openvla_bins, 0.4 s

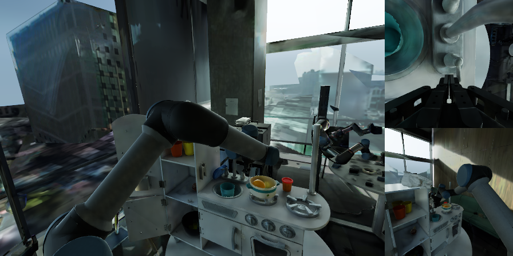R 308 253 1051, 11 84 53, 50 -50 70, 1. Camera 585, -7 -97 -24

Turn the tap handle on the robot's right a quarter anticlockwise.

134 125 137 128 128 128 0
